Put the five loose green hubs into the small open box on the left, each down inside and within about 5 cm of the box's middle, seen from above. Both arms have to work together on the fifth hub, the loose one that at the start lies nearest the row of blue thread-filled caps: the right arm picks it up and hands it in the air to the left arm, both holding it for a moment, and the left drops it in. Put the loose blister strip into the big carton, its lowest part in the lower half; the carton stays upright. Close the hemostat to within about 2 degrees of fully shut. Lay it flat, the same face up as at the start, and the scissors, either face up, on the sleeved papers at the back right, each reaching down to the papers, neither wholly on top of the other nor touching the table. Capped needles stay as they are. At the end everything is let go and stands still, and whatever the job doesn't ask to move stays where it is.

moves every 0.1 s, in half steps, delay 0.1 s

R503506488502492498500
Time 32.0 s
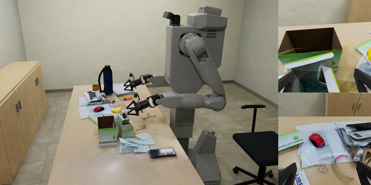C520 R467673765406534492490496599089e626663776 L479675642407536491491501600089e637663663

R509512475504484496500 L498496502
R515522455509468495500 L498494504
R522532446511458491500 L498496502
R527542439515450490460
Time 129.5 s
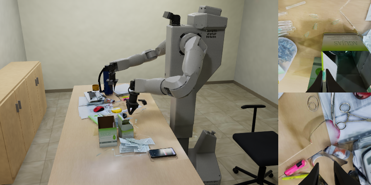C520 R441687783500600499400500503022e531623842 L485685650483598499533505406005e561609568

L493512413496496504500
L492540447
L491556473
L495570489
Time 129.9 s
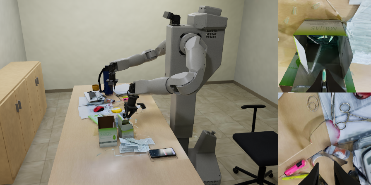C520 R441687783500600499400500503022e531623842 L481686635478598497535505406005e568604564

L498574498e498540518
L494570503e498542520
L497570506
L502558504
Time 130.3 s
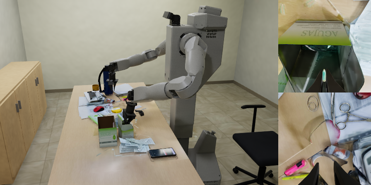C520 R441687783500600499400500503022e531623842 L478701634479598497535505406005e567610567

L500542502
L502522502500500500514
L504510502500500500510
L506506503500500498506
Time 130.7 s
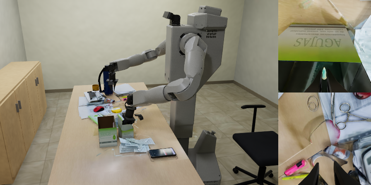C520 R441687783500600499400500503022e531623842 L478705633479598497535505406011e566613568

L506506503
L506506503
L504504504
L504504500
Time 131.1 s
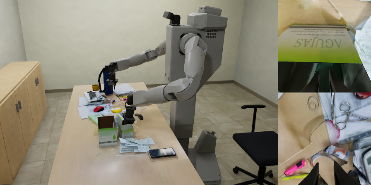C520 R441687783500600499400500503022e531623842 L478705634479598497535505406015e566613568

L504502500
hold
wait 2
L504482500
L508464501
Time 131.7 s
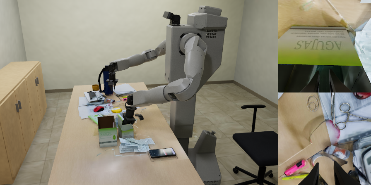C520 R441687783500600499400500503022e531623842 L479706634480598497535504406015e566612568

L512430503
L510408497
L504400500
L504410504502498504500
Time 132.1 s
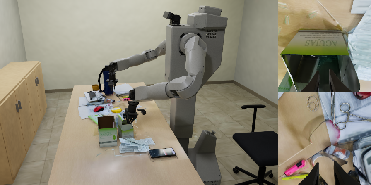C520 R441687783500600499400500503022e531623842 L483692635481598498535504406015e568608565

L508438523504494500500
L506458539504490498500
L499484568506484497500
L494500594509480495500
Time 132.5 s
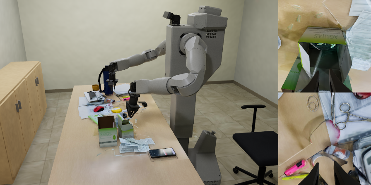C520 R441687783500600499400500503022e531623842 L485684641483599498543505410015e566608566

L495514620513478491500e445578558
L493510586509486495500e465560544
L501522587509482493500
L508520553505486492500
